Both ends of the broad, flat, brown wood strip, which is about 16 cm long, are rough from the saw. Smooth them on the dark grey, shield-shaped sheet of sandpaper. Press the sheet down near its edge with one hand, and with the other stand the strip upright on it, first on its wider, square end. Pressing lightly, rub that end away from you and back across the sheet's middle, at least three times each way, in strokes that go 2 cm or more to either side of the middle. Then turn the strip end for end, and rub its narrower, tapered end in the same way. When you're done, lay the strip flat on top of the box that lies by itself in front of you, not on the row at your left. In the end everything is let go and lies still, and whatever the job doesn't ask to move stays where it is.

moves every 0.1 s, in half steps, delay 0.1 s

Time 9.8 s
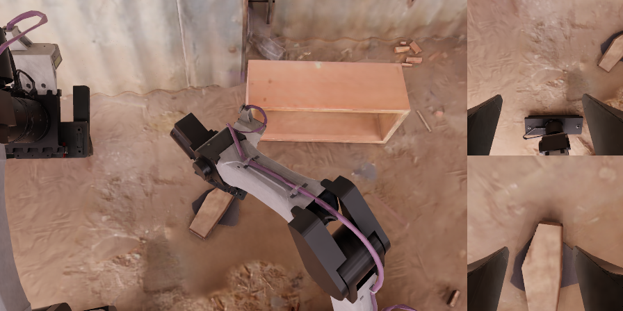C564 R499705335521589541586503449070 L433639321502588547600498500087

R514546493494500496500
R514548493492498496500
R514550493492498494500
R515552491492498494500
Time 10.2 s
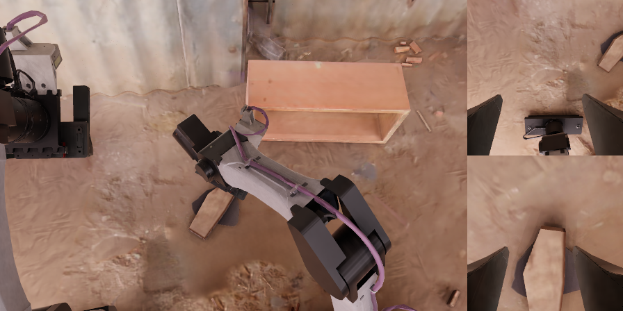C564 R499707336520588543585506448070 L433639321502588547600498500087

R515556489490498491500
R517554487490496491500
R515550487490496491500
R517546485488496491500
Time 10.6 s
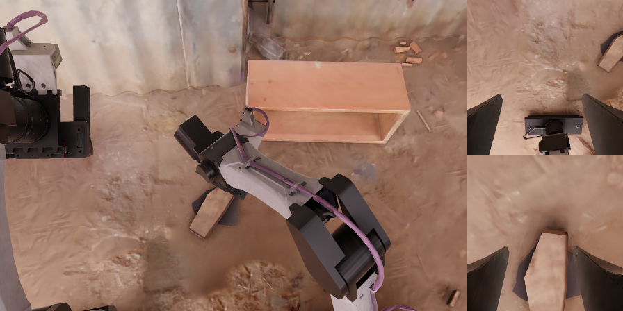C564 R499708336520588543585506448070 L433639321502588547600498500087

R515544487490498491500
R515544487490498491500
R515544487490496491500
R513536487490496491500
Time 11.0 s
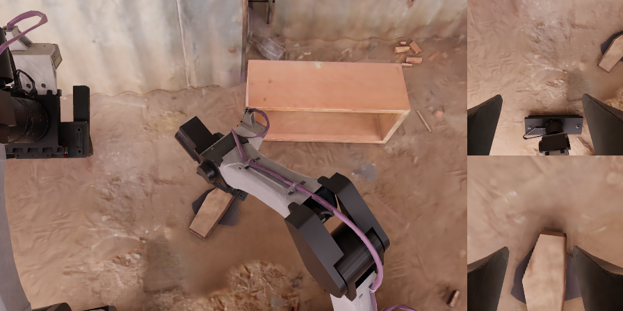C564 R500711336521589541585504448070 L433639321502588547600498500087

R508520492494498496500
R502506498
hold
hold
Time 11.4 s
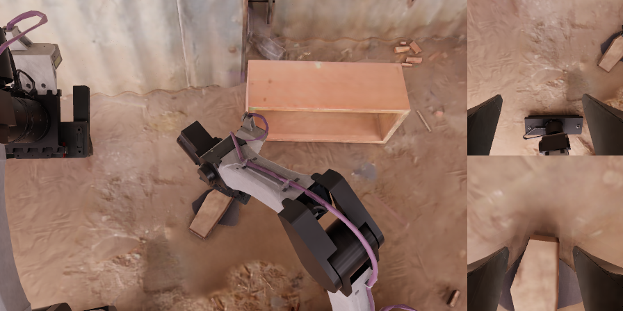C564 R502713335523589539586501449070 L433639321502588547600498500087

hold
hold
R498500500500500500460
R498500500500500500460
R500488500500500500460
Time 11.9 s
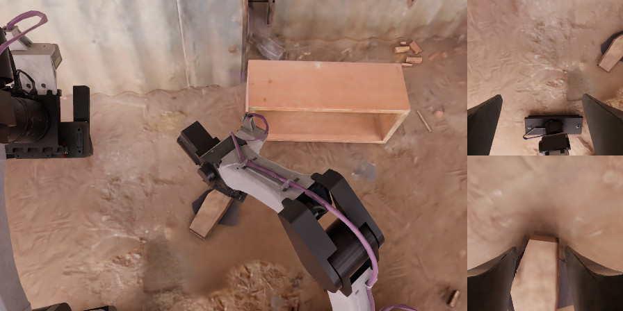C564 R501713335523589539586501449040 L433639321502588547600498500087

R500476500500500500461
R500454500500500500461
R496430504502500502461
R485428517507490510490 L524518505500500492500
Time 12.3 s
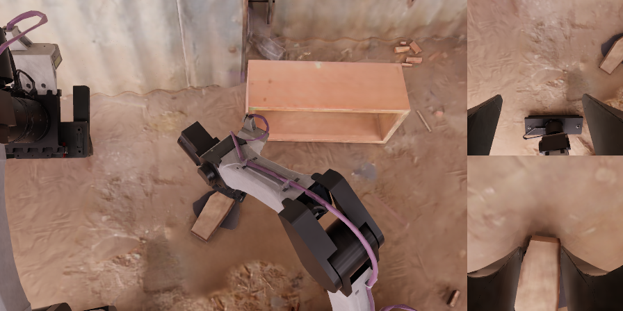C564 R503712332526590535586496449041 L433640321502588547600498500087

R474430531513480521490 L546538509503500486500
R474434531515474525490 L564550508503500480500
R479440523513470525490 L574550502503500476469
R483450511509466523490 L578546501506498474469
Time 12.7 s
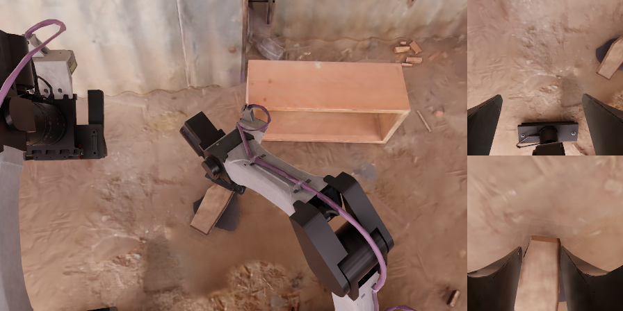C564 R500707337513590542590507457041 L439647324507587548600493499074

R483456509507466520490 L576546500504498474483
R484456507509464521490 L576548498502498472500
R482452507511464523490 L578550497502498470500
R482452505511466521490 L572546494502498472500
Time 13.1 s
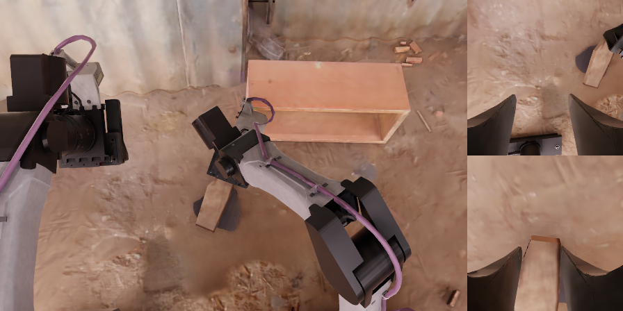C564 R499705339498589545594517471041 L450657326516585551598482499056

R482450505513464521490 L575546490502500472500
R480450505515462523490 L577546491504500470500
R484452503515464521490 L569542488502500474500
R482450503517464521490 L569544486500500472500
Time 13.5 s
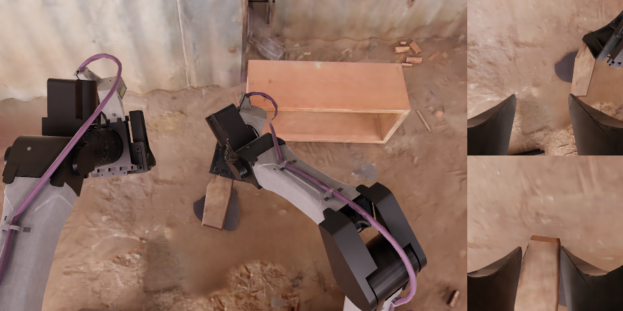C564 R497703341480585549595528489041 L461666326527580554595470497056

R480450501519462523490 L573546486502500472500
R482452499517466519490 L563540484500500474500
R482448497519462519490 L563542478500500472500
R480446497523460523490 L567544480502500470500
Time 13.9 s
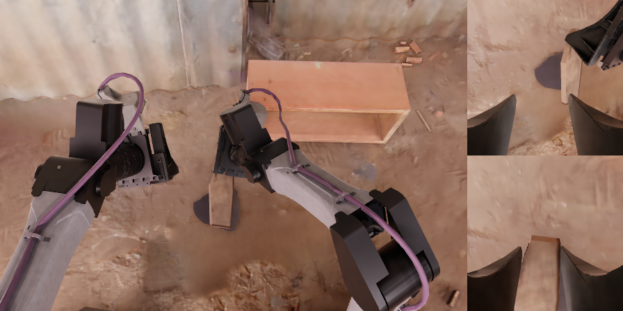C564 R496701342468580551594535504041 L469673326534575556592461496056

R482448495519466519490 L557536477497502476500
R484448491521464519490 L560540473496502474500
R480444493525460521490 L564540476500502472500
R484448493521466519490 L552534473497502478500
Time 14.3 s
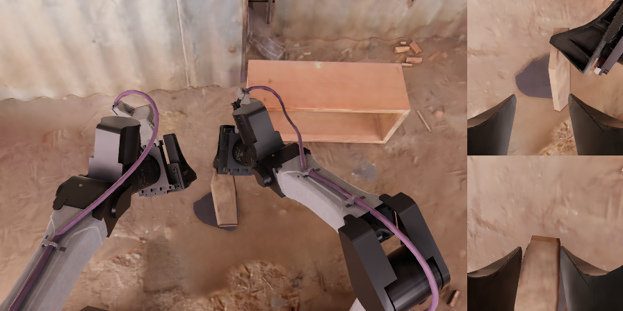C564 R495698343452571551587543524041 L479681324544569558586449494056

R485446489523464519490 L552536467495502476500
R481444489527460522490 L556534469500502472500
R483448487523468517490 L546530469497504478500
R485448485523468517490 L540530462493502480500
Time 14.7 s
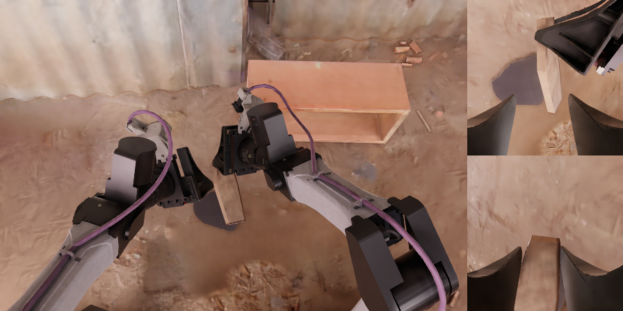C564 R495696343441563550580546538041 L486687322551563558581442493056

R485446485523468517490 L540524468497502478500
R487446487523468517490 L540526466497504478500
R487450487519474515490 L530520472495502484500
R487452485519476513490 L526516471495504486500
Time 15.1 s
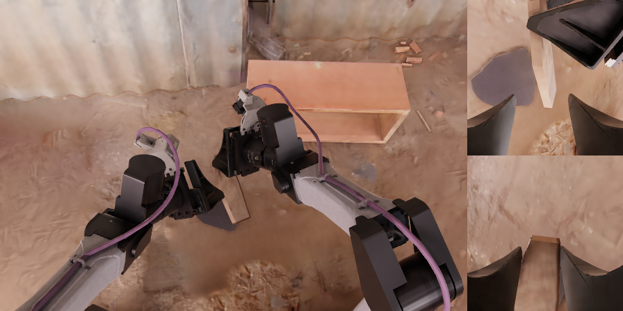C564 R494694342431556547572547551041 L491691319557557559575435491056

R489454485517480513490 L523514475497504488500
R491452487517482513490 L522516473497504488500
R491454489517482511490 L520514475495504490500
R491454489515484511490 L518514475495504490500
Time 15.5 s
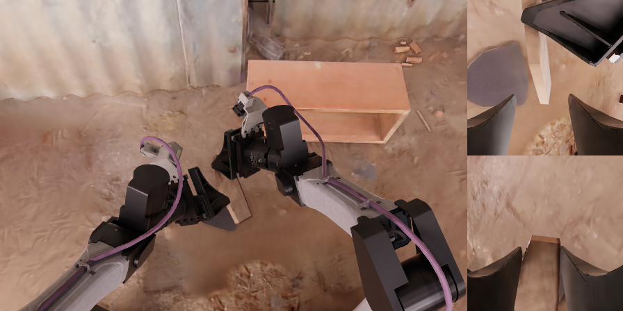C564 R494693341426551544567546558041 L494692317560554559572431491056

R491456489515484511490 L517512477497504490500
R491456489515484511490 L518516475497504490500
R492456492513486511490 L515514477494504492500
R492458492512488509490 L511512481494504496500
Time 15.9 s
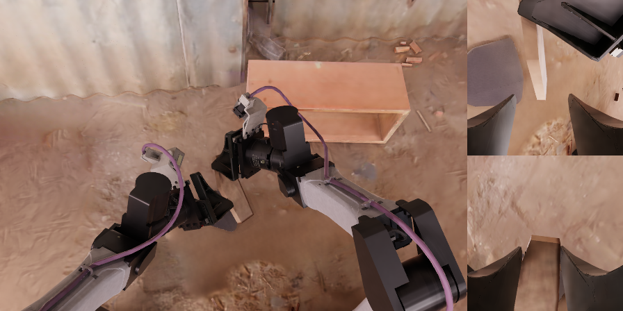C564 R493692341423547542563546563041 L495693315562551560569428490056

R492460494510492507490 L509510486494504496500
R492460494510494507490 L507508488
R492462494510494507490 L507508488
R492462494510494507490 L505508488
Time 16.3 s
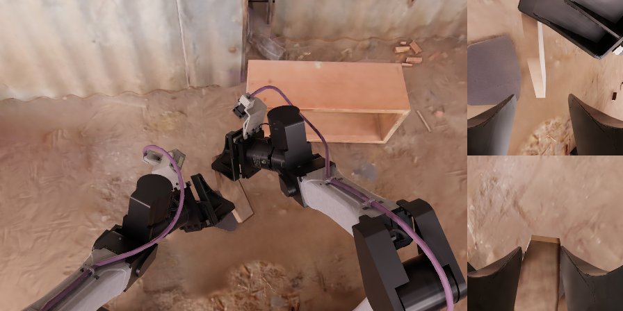C564 R493691340422546542561545565041 L496694315563551559568427490056

R492468496508496506490 L505506490
R494482498 L504504492
R496494498 L504502496
hold
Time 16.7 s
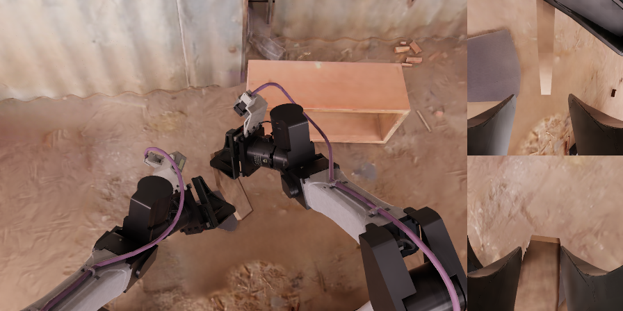C564 R492687340420543542559544567041 L497694313564551557567426490056

hold
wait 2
R496496496 L506500504
R490492491 L510500507500500502500
R487488487 L513504511
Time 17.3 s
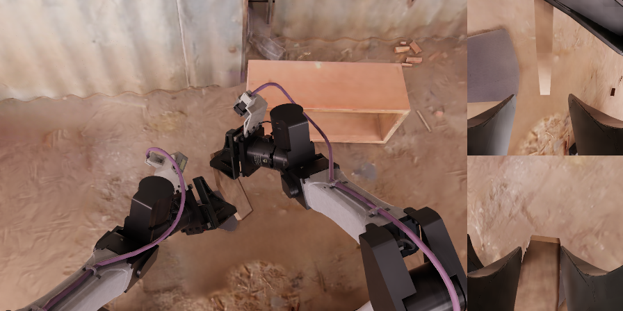C564 R492686340420542542559544568041 L498696313565552555567427490056

R485488485 L513502517
R489494489 L511496521
R490498491 L511494521504496500500
R491500489494504498490 L513494523504494500500
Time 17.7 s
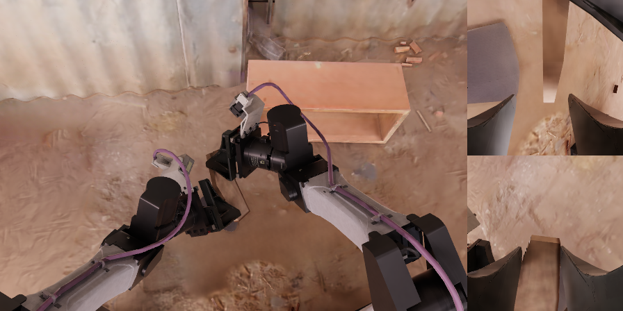C564 R490684338419541542558544569041 L500698312565553554567427491056

R493500490496504498490 L511492523504494500500
R492498492 L509490525506494500500
R492498494 L510486527506494498500
R494500496 L509486525506496498500
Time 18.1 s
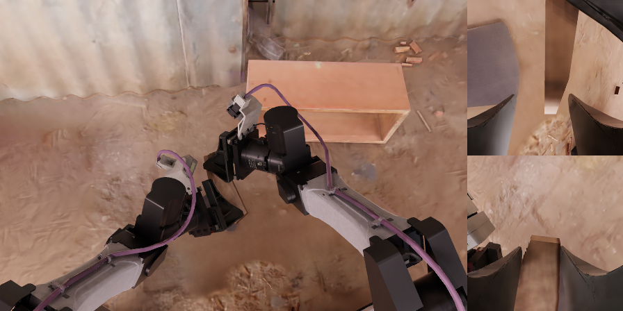C564 R489683337419541542558544569041 L501700313565553554568427491056

R498502498496504498490 L507484522506496498500
R500504498496504498490 L505480522506496498500
L505480520506496500500
L505480520506496500500
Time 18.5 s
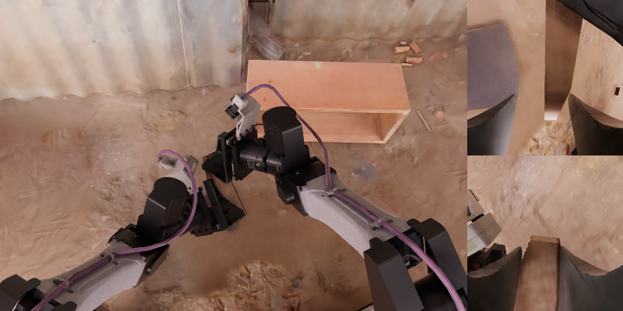C564 R489683337419541542558544569041 L501700313565553554567427491056

L503480520506496500500
L501484518506496500500
L499492510
L500496506
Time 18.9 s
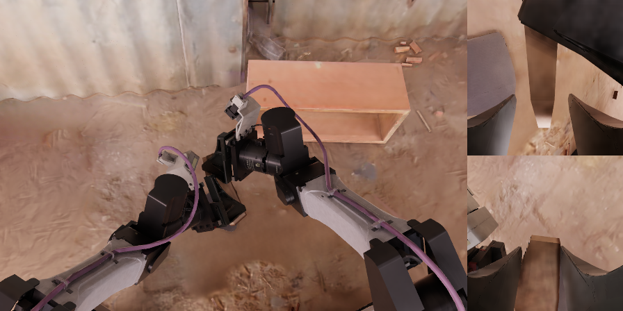C564 R489683336420542542559544567041 L502698315564552556568427491056

L500496502
hold
hold
hold
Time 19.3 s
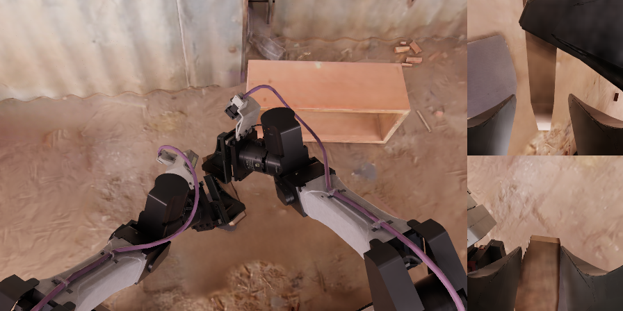C564 R489684336420543542559545567041 L502698316564552557568427491056

hold
L500498500500502498460
L500498500500502498460
R498498500500500500515 L500498500500500498462
R498498500500500500515 L500498502500500500483
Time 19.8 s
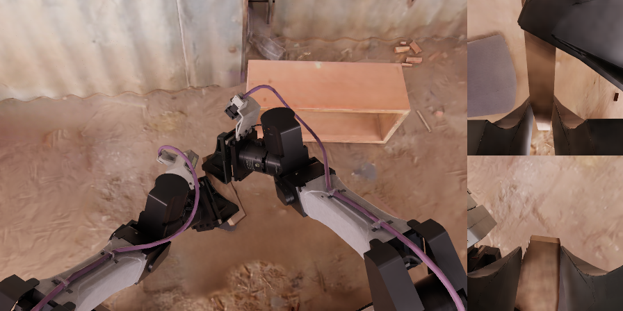C564 R489684336420543542559545567041 L502698316564552557568427491012

R500498502500500500513 L498500502500500500489
L498500502500500500489
L498498502502500500489
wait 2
R508496498 L492504506
R516490493 L483508509
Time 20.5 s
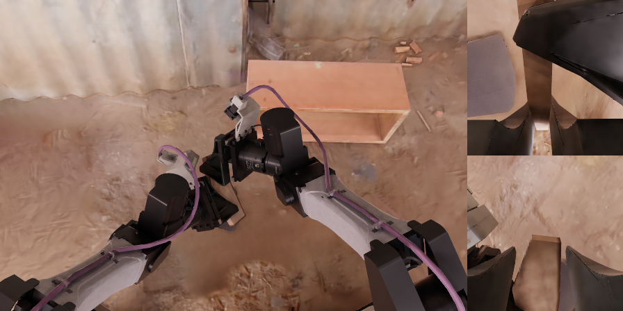C564 R489684336420543542559545567054 L502698316564552557568427491012

R529482488 L471516512
R537480482 L465528512
R539504486508486496500 L479534513505496512490
R535530492512472493500 L495536510513490525490
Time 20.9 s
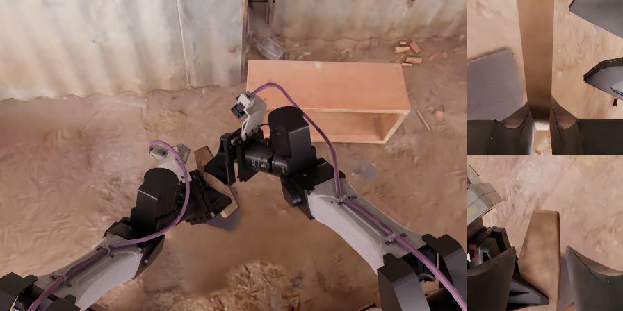C564 R493679335419542542558543569054 L498697321562549561568428489012

R530548494515460491485 L499532514520482533490
R528556494517456491485 L495534520526476540490
R528554496520452493491 L483532523528470542490
R526540502524452497500 L475530525529466544490
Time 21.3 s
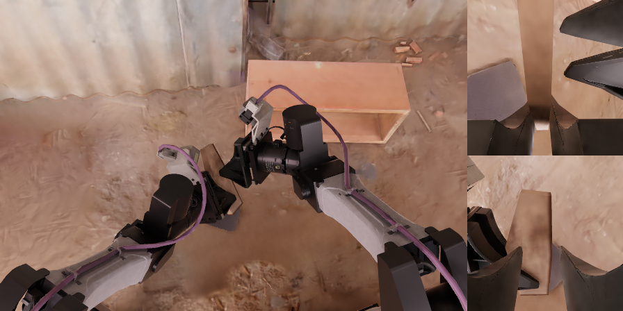C564 R498687333416545531549539578040 L501698323552548570577439484012

R524532503528452502500 L467526520529464544490
R522530499530452506500 L461526516529462544490
R519536489531450510500 L456526505529462546490
R515540483533450512500 L450528497527462546490
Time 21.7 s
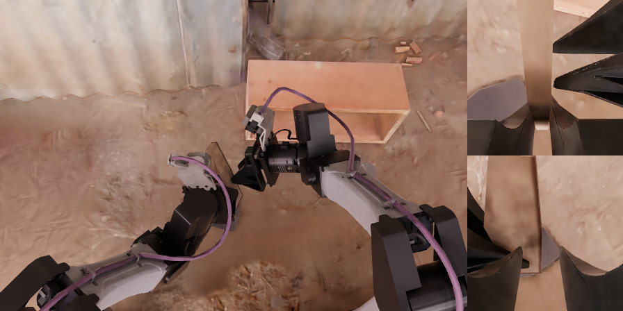C564 R503692332411543516532532589040 L501698325535541585588455485012

R506550468535448514500 L445530483527460548490
R498550460537450516500 L443530477525460548490
R496536470531462516500 L445528481518468539490
R492536469529466516500 L445524477518470537490
